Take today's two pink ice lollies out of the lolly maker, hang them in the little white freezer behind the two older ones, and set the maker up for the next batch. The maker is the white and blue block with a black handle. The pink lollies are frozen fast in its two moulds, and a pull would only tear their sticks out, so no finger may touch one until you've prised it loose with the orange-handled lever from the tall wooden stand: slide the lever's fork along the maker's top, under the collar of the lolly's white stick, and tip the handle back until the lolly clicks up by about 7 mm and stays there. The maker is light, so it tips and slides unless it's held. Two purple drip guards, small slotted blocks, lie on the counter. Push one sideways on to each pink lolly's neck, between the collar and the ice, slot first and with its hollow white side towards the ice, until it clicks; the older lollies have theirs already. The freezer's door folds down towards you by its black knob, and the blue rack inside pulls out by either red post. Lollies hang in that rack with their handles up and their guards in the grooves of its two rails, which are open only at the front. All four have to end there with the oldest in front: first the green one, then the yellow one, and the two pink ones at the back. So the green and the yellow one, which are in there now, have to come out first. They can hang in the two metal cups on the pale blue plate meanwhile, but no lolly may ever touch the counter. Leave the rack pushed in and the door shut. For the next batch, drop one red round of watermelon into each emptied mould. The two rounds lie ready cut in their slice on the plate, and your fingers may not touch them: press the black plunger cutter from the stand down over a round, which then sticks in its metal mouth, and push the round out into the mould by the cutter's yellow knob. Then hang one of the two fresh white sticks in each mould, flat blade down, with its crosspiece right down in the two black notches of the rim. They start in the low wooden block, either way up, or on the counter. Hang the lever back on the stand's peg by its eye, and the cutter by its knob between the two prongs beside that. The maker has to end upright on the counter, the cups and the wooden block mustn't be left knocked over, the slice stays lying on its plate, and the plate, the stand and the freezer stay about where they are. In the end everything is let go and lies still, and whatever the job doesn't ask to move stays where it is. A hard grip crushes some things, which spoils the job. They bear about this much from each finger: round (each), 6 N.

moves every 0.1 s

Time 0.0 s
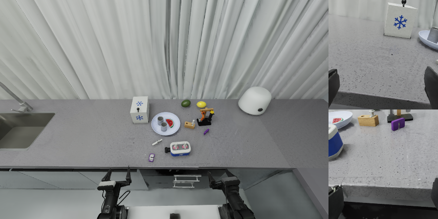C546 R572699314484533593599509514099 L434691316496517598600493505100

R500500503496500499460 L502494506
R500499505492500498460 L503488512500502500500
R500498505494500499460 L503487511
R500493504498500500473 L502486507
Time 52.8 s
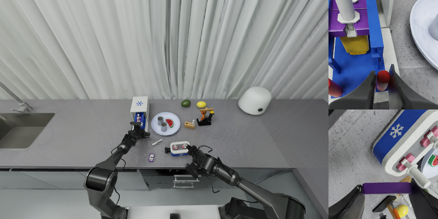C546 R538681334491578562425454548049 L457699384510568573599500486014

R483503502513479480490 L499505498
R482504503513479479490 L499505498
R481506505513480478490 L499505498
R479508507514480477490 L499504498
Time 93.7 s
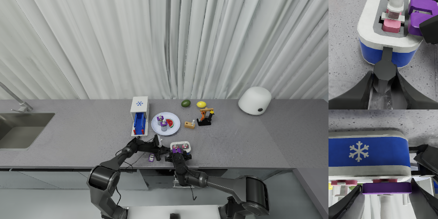C546 R515690342494559581400500492049 L500703347577562516521500402021

R498500511
R499499512
R499499511
R499499510
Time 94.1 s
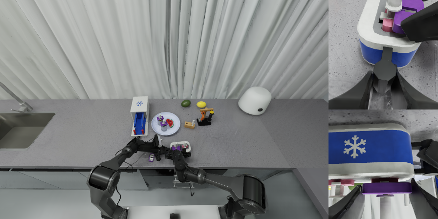C546 R515690346494559581400500493049 L500703347577562516521500402021

R499498509
R498498508
R498498508
R498498508
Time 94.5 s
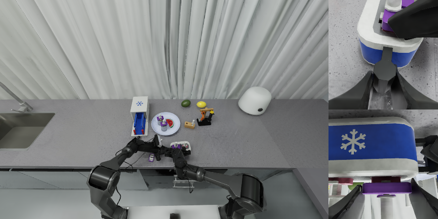C546 R515690348494559581400500493049 L500703347577562516521500402021

R498499505
R498499503
R498499501
R498499500
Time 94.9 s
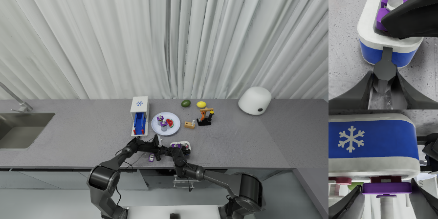C546 R515690350494559581400500493049 L500703347577562516521500402021

R498498500
R498498500
R498498500
hold
hold
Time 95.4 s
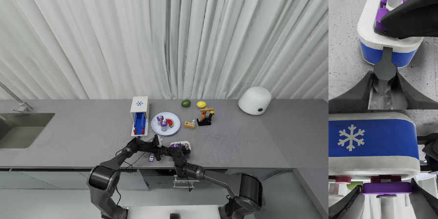C546 R515690350494559581400501492049 L500703347577562516521500402021

hold
R499499499500500501514
R499499498500500501512
R499499498500500501510
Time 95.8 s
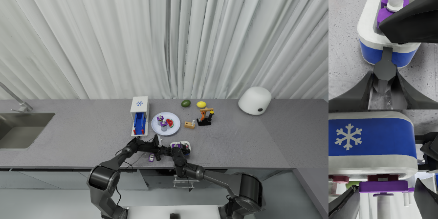C546 R514689350493558581400500491060 L500703347577562516521500402021

R501500498
R502500498 L500500500500500500528
R502500498 L500500500500500500528
R502500498 L500500500500500500522
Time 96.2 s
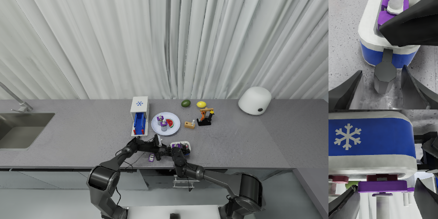C546 R514689350493558581400500491060 L500702348577561517521500402044

R502500498 L499502499
R503500499 L499502499
R503500499 L499502499
R503501500 L499502499
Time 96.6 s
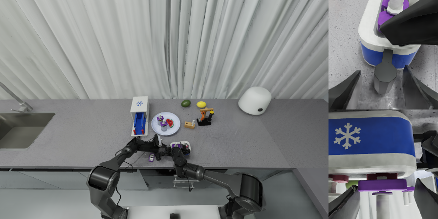C546 R514689350493558581400499492060 L500702348577561517521501402047

R503498490 L500502499
R504494480 L500502499
R507489473498504504500
R510487472495509510500
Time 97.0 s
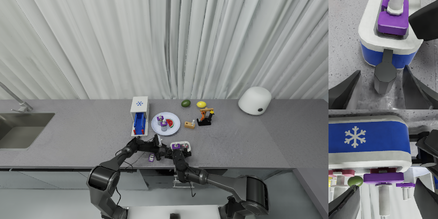C546 R515686343493558581400497493060 L500702348577561517521501402047

R512489479493513515500 L491495497
R513492487492514517500 L483489496
R511493493492515518500 L481479494498498504500
R509493497492515519500 L481472493496497509500
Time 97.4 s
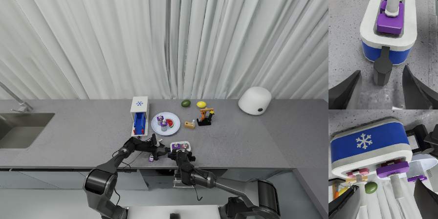C546 R520682338494563577403479509060 L496698346576563516521500402047

R509492499492515520500 L491470495495494512483
R509492499492515520500 L500471498496491514483
R508492499492515520500 L506473504497486513491
R507492499492515521500 L509474509498483513500
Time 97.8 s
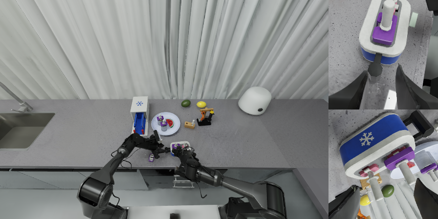C546 R524678338494568573412462528060 L496688344565574517529497404031

R506492499492516521500 L510474515501480510500
R505492499492515521500 L510473518503478508500
R504492499492515521500 L511473518505476505500
R503492499492515522500 L513472519507475503500
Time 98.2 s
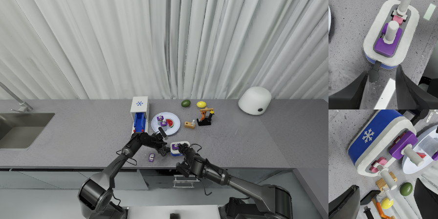C546 R529675336493573568428449547060 L500682344551583524547497412031

R502491500492515522500 L514474518508474500500
R502491500492515522500 L515475518510475498500
R501491501493515522500 L516476518511475496500
R500491501493515523500 L517477519513476495500
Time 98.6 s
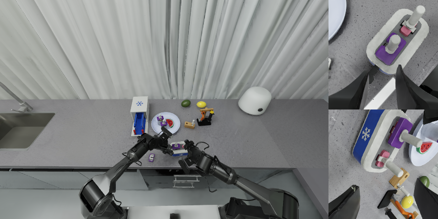C546 R533673336491576564446442561060 L503680343540585534566499425031

R499491501493515523500 L519478518514477493500
R498491502493515523500 L520479518515478491500
R497490503493516523500 L522482516516480488500
R496490503494515522500 L521484515516483488500
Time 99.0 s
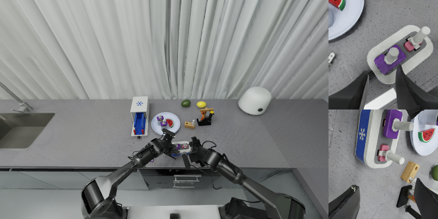C546 R537670335487579560474439575060 L507678343530582549585500448031

R493492504496510518500 L518487514515490490500
R492493505496509517500 L517486513515493491500
R491493506496509517500 L517487512515495490500
R491492506496510518500 L518486511515496490500
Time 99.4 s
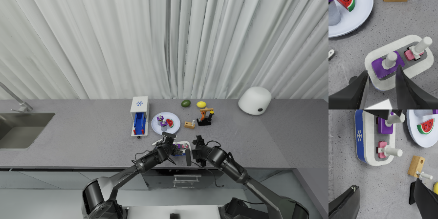C546 R540668334485581557491441580060 L509679343527577558592497461031

R490491507496511520500 L517485511514500492500
R490490508496513521500 L515483511513503494500
R488491509497510518500 L513483511512505496500
R486493508499506514500 L513483511511506497500
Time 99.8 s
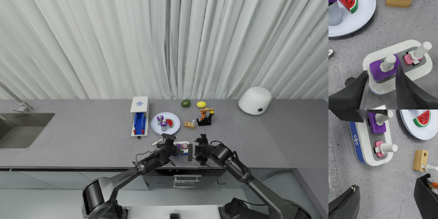C546 R541667334482581555508445583060 L510679343527575561594494465031

R485495508500502510500 L512483510511506498500
R485495508501501509500 L512484510511507498500
R486495508501500508500 L511485509510506498500
R485495508501500508500 L509487508508505498500
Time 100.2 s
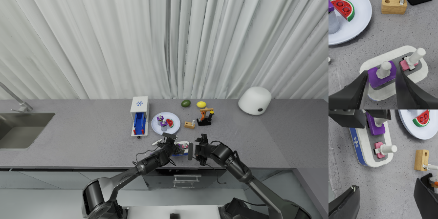C546 R540666334480581555512446584060 L512677345530571564592495462031

R486496508501500507500 L506491505506503499500
R490498507501500504500 L504495503503502500500
R494500505 L502497502
R497500503
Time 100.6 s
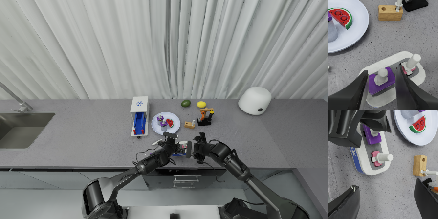C546 R538665336477580555514446583060 L513676346532569566591496460031

hold
hold
hold
hold
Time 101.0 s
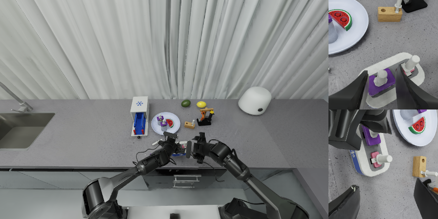C546 R537665336477580556515446583060 L513675346532568566591496459031

hold
R504498500498505506500
R507495501496511512500
R508493501494515516500
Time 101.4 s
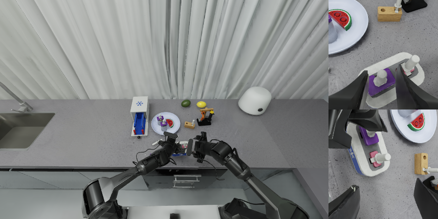C546 R539665337475580555524451583060 L513675346532568566591496459031

R508491500493516518500
R509489500493516518500
R509489499493516519500
R508490499493516519500
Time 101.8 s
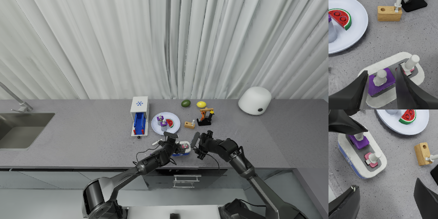C546 R542663339472579554546462580060 L513675346532568566591496459031

R507491499492516519500
R505491499492516519500
R504490499492516519500
R503491500492516519500
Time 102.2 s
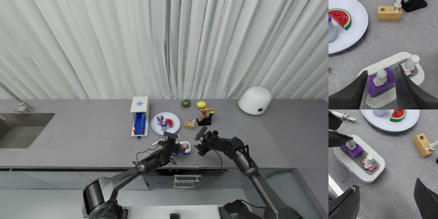C546 R545661341467578553569481570060 L513675346532568566591496459031

R502491501491515520500
R501491502491515520500
R500491502491515520500
R499493503490514520500
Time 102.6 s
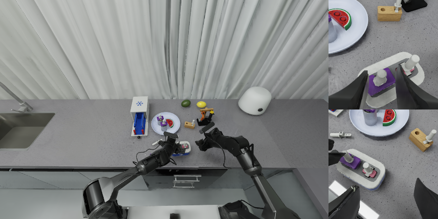C546 R547659342462575554583501556060 L513675346532568566591496459031

R498494504490514521500
R496494505489514521500
R495494506489513522500
R496494506489513522500
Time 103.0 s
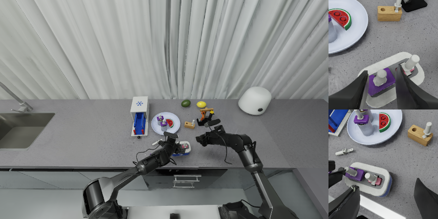C546 R548657345457572554589523540060 L513675346532568566591496459031

R496494506489513522500
R496493506489512522500
R495493506489512523500
R495493506490511524500
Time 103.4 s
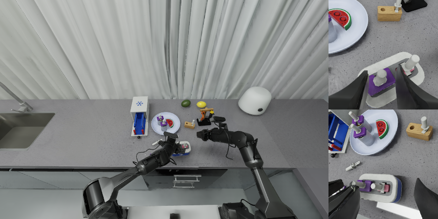C546 R549656349452569554587545521060 L513675346532568566591496459031

R494492506490510524500
R494492507489510525500
R493493507489509525500
R493492506489509525500
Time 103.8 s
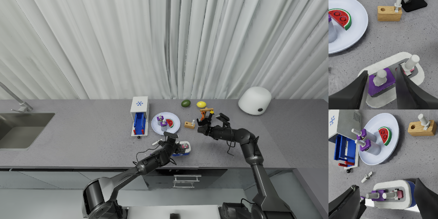C546 R550655353445563555576564503060 L513675346532568566591496459031

R493491505489508525500
R493491505489508526500
R493491505489507527500
R493491504490506525500
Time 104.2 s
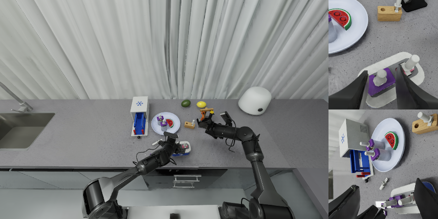C546 R551653357440556557562578488060 L513675346532568566591496459031

R493493502491504523500
R493494500492503521500
R491495497494500516500
R491495497495500515500
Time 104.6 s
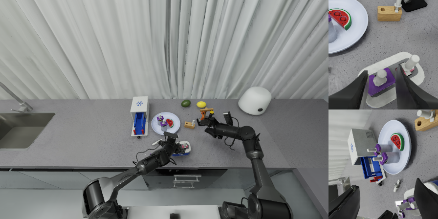C546 R552653360436550558545586476060 L513675346532568566591496459031

R492495498495500516500
R492495498494500517500
R491494497496499514500
R490494494498497510500
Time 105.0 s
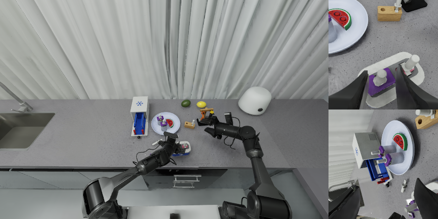C546 R553653362434547559536588470060 L513675346532568566591496459031

R489493492499496508500
R489493492499496507500
R489493491499495507500
R489493491500495507500
